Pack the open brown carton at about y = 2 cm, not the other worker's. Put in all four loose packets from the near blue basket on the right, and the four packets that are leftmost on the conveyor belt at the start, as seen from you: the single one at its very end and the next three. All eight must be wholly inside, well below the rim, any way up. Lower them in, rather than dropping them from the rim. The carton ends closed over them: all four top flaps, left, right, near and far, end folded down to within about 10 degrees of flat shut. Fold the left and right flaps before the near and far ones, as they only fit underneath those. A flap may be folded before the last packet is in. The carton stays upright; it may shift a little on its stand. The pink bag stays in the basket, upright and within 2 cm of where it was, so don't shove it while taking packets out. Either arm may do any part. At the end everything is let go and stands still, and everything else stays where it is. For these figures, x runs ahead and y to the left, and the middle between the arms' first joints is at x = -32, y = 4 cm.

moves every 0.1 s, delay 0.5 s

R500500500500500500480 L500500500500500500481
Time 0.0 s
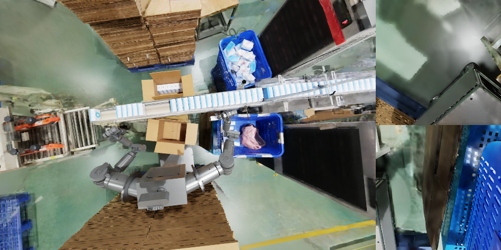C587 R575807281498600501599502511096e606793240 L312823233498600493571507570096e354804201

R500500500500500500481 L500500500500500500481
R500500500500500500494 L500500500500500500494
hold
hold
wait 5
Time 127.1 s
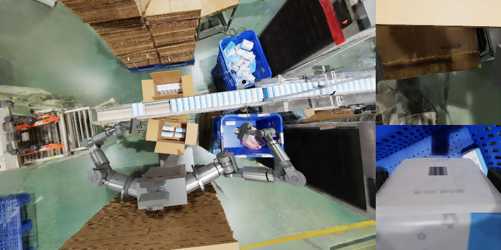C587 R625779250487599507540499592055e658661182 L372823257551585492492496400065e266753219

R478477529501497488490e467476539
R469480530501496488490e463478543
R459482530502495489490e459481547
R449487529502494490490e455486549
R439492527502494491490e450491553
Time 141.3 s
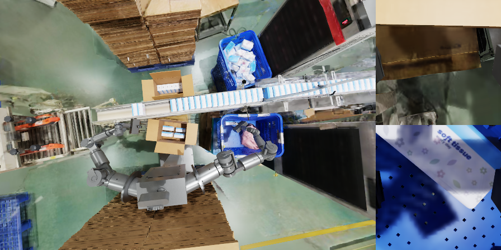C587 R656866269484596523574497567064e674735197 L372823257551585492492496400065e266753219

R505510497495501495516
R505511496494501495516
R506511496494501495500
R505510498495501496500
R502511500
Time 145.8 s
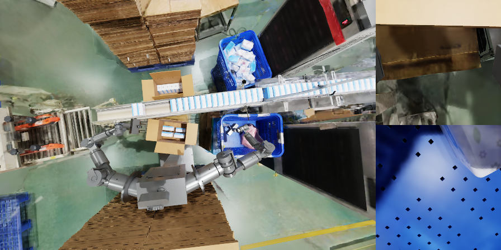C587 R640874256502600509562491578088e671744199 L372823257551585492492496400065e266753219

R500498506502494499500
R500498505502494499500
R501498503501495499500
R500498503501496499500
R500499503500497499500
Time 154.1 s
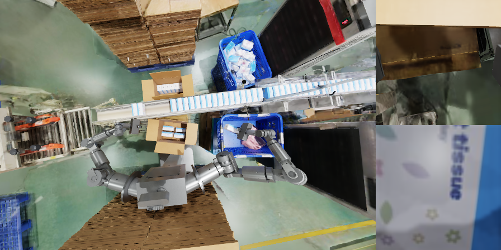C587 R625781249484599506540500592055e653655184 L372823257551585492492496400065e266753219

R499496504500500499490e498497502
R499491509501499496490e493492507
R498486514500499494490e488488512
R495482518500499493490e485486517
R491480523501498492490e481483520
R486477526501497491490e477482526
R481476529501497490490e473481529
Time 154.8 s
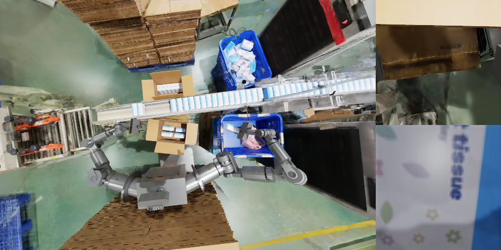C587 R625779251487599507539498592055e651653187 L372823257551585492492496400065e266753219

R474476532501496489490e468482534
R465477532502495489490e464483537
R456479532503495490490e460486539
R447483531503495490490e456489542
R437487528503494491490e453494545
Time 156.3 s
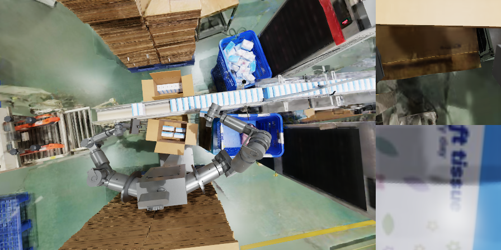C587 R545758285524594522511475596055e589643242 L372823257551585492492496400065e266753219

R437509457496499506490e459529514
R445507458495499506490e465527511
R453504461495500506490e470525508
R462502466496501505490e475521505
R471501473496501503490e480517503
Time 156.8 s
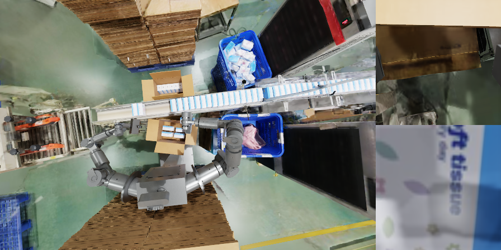C587 R500764268514597520507479597055e563657257 L372823257551585492492496400065e266753219

R480500480497501502490e486512502
R489500488e493507501
R496500496e499502501
hold
hold
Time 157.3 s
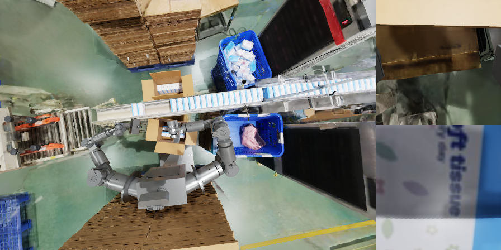C587 R476766248504599513510487599055e548669261 L372823257551585492492496400065e266753219

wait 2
R499517505500501501490e499509505
R498562515500503501490e491532513
R502611520500504500490e481557519
R514639513e476574517
R526640498500499498490e477578512
R529618486499496498490e481568505
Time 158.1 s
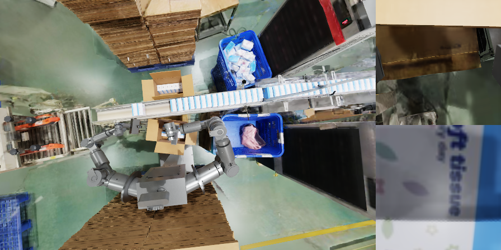C587 R473769246502599512511488599055e542678263 L372823257551585492492496400065e266753219

R522572485498496499490e489543501
R511526493e497516500
R502504499
hold
hold
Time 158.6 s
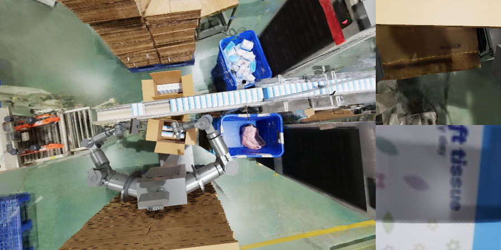C587 R480836250502599512512488599055e535704269 L372823257551585492492496400065e266753219

hold
R500506500
R500512500
R501514500
R501514501
R501513501
R500513500
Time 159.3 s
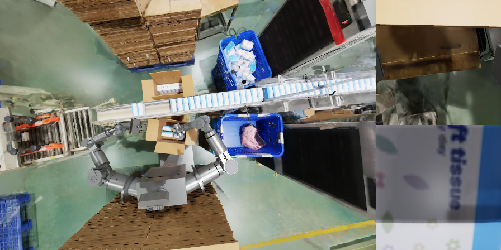C587 R482844248502599511510489599055e532714270 L372823257551585492492496400065e266753219

R500509500e503513501
R501509500e504514501
R500513500
R500514500
R501513500
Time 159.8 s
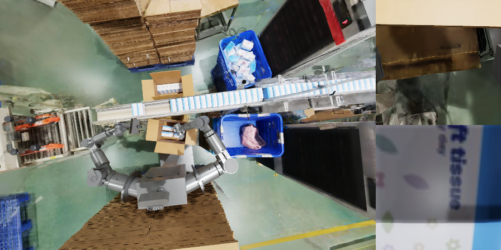C587 R482851249502599511510489599055e532720269 L372823257551585492492496400065e266753219

R501513501
R500513501
R500509500
R501503500500500500514
R501501500500500500509
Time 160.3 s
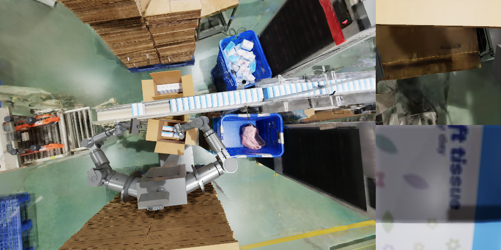C587 R482857249502599511510489599055e532726269 L372823257551585492492496400065e266753219

hold
hold
hold
hold
hold
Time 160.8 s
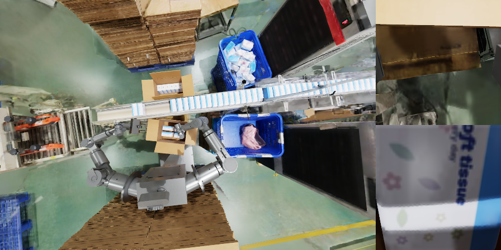C587 R483861249502599511510489599065e532729269 L372823257551585492492496400065e266753219

R500494499
R500488499
R499486499
R499486499e504495503
R499486499e505495503
R499487498
R499487499
R499488499
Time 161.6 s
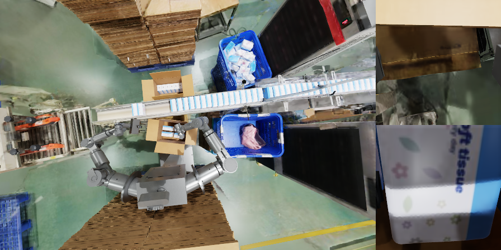C587 R483857249503599511510489599064e532727269 L372823257551585492492496400065e266753219

R499494500
hold
hold
hold
R495484498499501500500e500490500
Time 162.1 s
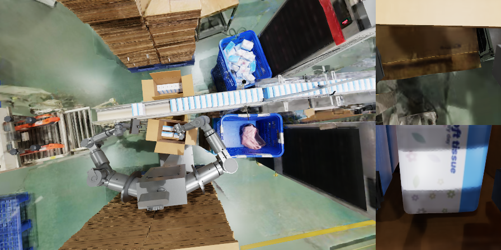C587 R482850248502599511510489599064e534722270 L372823257551585492492496400065e266753219

R483444492497502501500e503466501
R473403483495502502500e507441499
R474384473493501503500e510430494
R484392469494498502500e512435491
R493429478497497501500e508458491
R497473492e504484496
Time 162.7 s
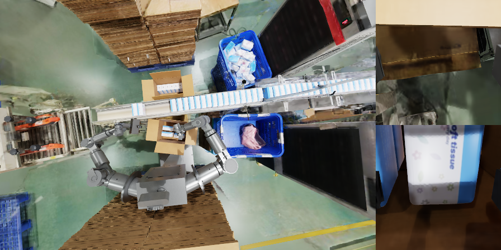C587 R479839246503600508512491599064e535714270 L372823257551585492492496400065e266753219

R499496500
hold
hold
hold
R503501503e505499502
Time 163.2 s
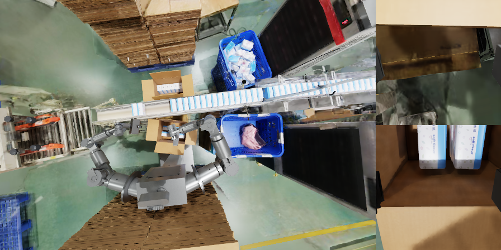C587 R472795234500600500511500599064e539689268 L372823257551585492492496400065e266753219

R512503512499499501500e517497506
R525507522497499502500e535496512
R537510529495500503500e550496515
R547511532493501505500e564495515
R555512532493502506500e575496512
R560513528493502508500e582499506
R561512520493503511500e587501498
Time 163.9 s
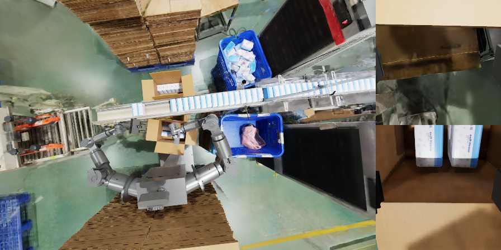C587 R477797239498600497509503600064e549688270 L372823257551585492492496400065e266753219

R560511513493505512500e588504490
R555510505494506513500e585508482
R549508499496507513500e580510476
R540506495497508513500e571512472
R532505493498508512500e560512471
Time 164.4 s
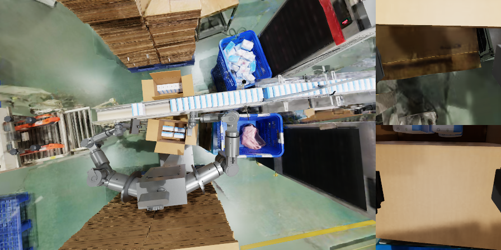C587 R507803253483597484509518598064e587688273 L372823257551585492492496400065e266753219

R524503492499507510500e548512473
R516502493500505508500e534510478
R509501496500503505500e519506487
R504501499e507502495
hold
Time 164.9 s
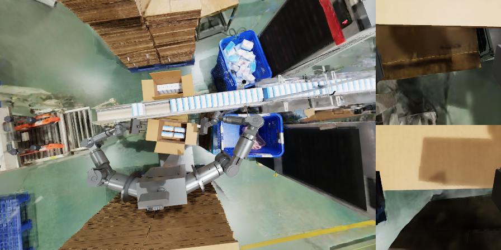C587 R531807252456588481515528595064e625692262 L372823257551585492492496400065e266753219

hold
hold
hold
R500509500e497505504
R499529501e493521511
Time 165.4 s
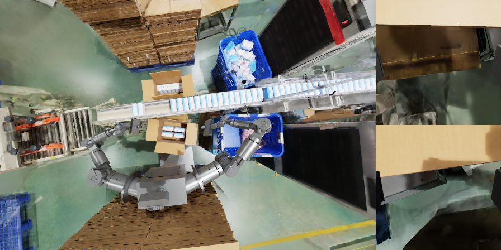C587 R535808250448584483517529594064e638697256 L372823257551585492492496400065e266753219

R500544499e492533514
R501537497e494527510
R501516497e498512504
R501503498
hold
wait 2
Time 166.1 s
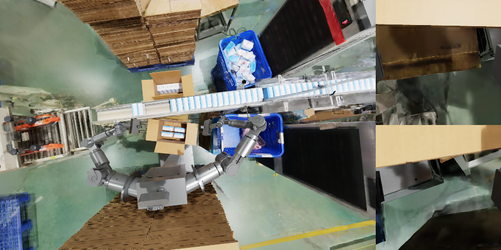C587 R535822251448584484517529594064e636704259 L372823257551585492492496400065e266753219

R498505499500499499460 L502505499500500500460
R497511498500499499460 L504511498501500501460
R496513498499498500467 L504513497501500501467
R496513498499498500478 L504513497500500500478
R497510498 L503510497500500500495
R495508497500499500500 L505509498e506512499
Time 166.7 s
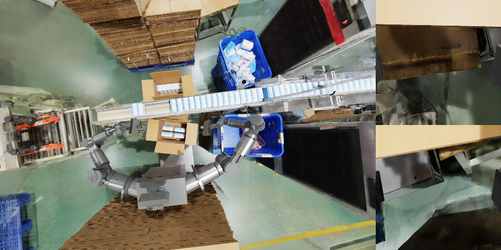C587 R535824250449584483517529594039e635707260 L373823257551585493491497400040e266753219

R492509497 L508510500e508514500
R492510497499499500500 L509510499
R492510496 L509510499500500501500
R491510496499499501500 L509510500
R491510496 L508510500
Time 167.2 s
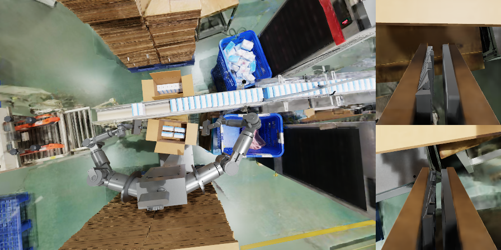C587 R532830249449584481515530594003e630711264 L375830256551586494491498400005e268756220

R491510497500499500500 L508510499
R495506498 L505506499e505510498
R499496499 L502496500e503507498
R500488500500499499500 L501488500500501501500
R499486500 L501486501
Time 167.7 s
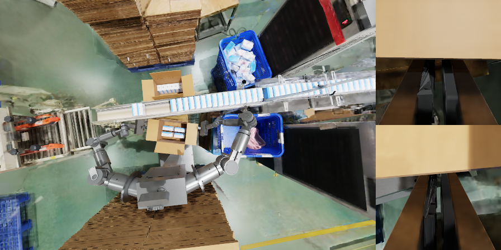C587 R528835247449584480513531594003e625715267 L380835256550586494491498400004e272760221

R499486500501499499500 L502486501
R499486500 L501486501
R499486501 L501486501500500501500
R499487500501499499500 L501486501e504502503
R499489500 L501488501e504504501
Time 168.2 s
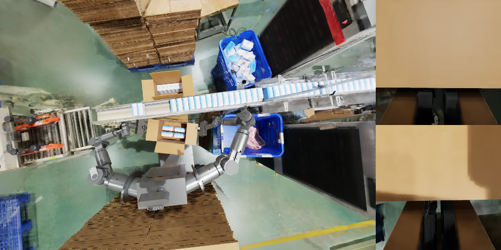C587 R526833247450584479512531594003e622713268 L381833256549587493491498400004e274762222

R498488500501499499500 L503489500499500501500
R496487500501499498500 L504487501
R496487501502499498500 L505486501
R496487501502499498500 L504487501500501501500
R496487500501499498500 L504487501
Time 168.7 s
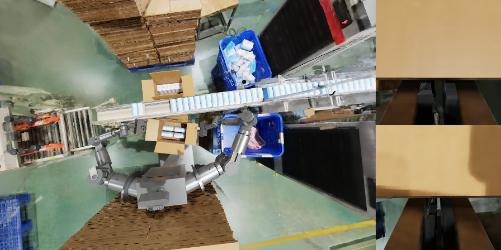C587 R526825247452585479511529595002e620704269 L382825256548588493491497400004e275760224

R496487500501500498500 L504487501e507503504
R496487500501500498500 L504487501499500501500e508504504
R496488500501499498500 L505489500
R493490501502499498500 L507490500
R491491501502499498500 L509490500
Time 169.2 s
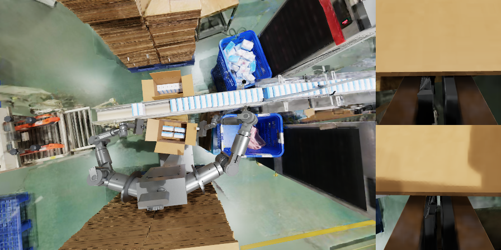C587 R524819246456587480510527596002e615696269 L384818257546588492490496401004e277759226

R491491500502499498500 L510490500500501501500
R490491500502500498500 L510491499
R490490500 L510491499501500501500e512504506
R490490500501499498500 L510490500e513505506
R490491500502499498500 L511490499
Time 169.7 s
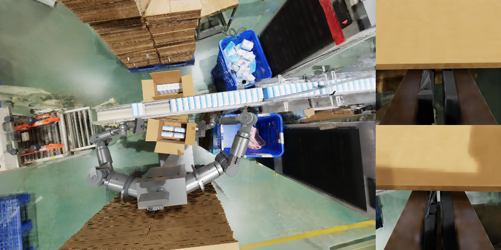C587 R521813247459590482511524596002e608687270 L387812257545589491490495401004e281759229

R490491501502500498500 L510491499500500501500
R494494501 L506494500
R492497500501499499500 L508497500
R488498500502500499500 L512498499
R487498500502500498500 L513498499501501501500e516506505
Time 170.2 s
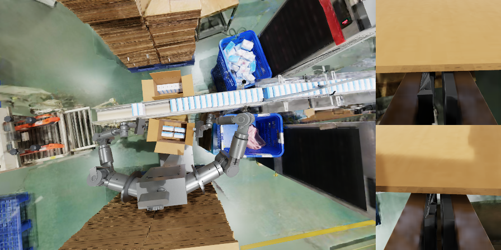C587 R515807247463591485511521597002e599680270 L392807256544590491489496401004e287758233

R487498500 L513498499e517506505
R486498500502500498500 L515498498
R487498500 L514498499500500501500
R487498500502499498500e481495498 L513498499
R488498500 L512498499501500501500
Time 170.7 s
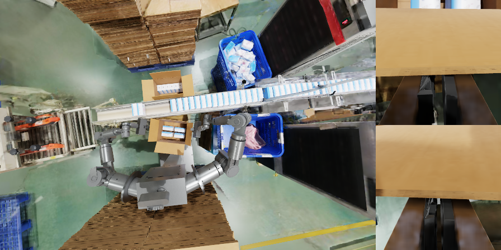C587 R510805247466593487511518598002e589675269 L397805256542590492488497401004e292758236

R488500500501500499500 L512500499
R487503500 L513502499e516507502
R487503500502500499500 L513503499500500501500e517508502
R487503500502500498500e475495495 L513503498
R487503500 L513502498500500501500
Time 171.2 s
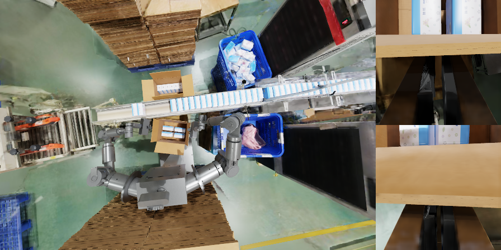C587 R503804247469594490511515598002e577671268 L405804255541591493488497401004e300759239

R487503500501500499500 L514503498
R487503500502500499500 L514503499501500501500
R487503500502499499500 L513503499
R493501500 L508501499
R493503499 L507503499
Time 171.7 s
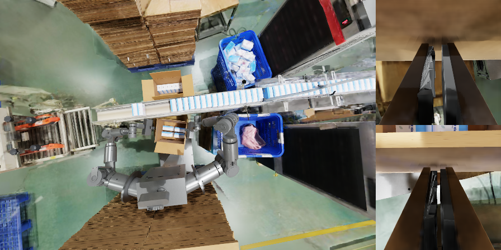C587 R495806247471595492512512599002e566670267 L412806255539592493489497401004e308760241

R489506500501500499500 L510506499500500501500
R488507500 L511507499e515507499
R488507500501500499500 L512507499e515508498
R492505500 L509505498
R493505499 L508505498500500501500
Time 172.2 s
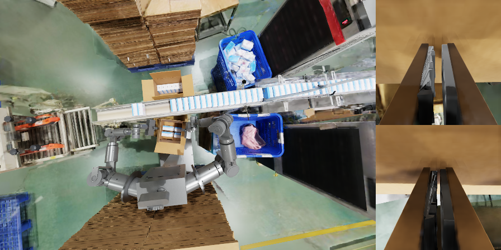C587 R490807247472596494512509599002e558670266 L418807254538592494489498401004e314761242

R490507500501500499500 L511507499
R488507500e481503495 L512507499501500501500
R488507499501500499500 L511507498
R493505500 L508504499
R493505500 L508505499
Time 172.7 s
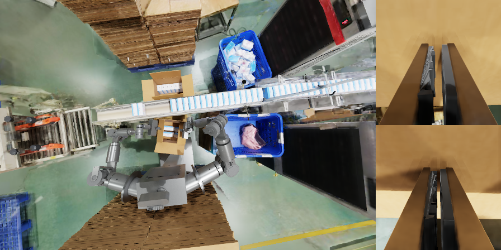C587 R484810248474596496512508599002e550672265 L423810254537593494489498401004e320763242

R490507500 L510507499
R489508500501500500500 L511507498500500501500
R489507500 L511507498
R490506499e494510502 L510506499
R490507499 L510506499
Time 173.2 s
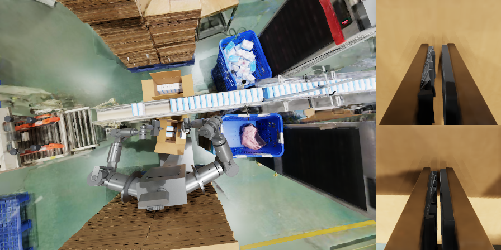C587 R479814248475597497512506599002e542674263 L428814253536593495489499401004e325764242

R489507500501500500500 L511507499500500501500
R489507500 L511507499
R489508500 L511507498
R491507499501500500500 L509507498500500501500
R492507498502500499500 L508507499501500503500
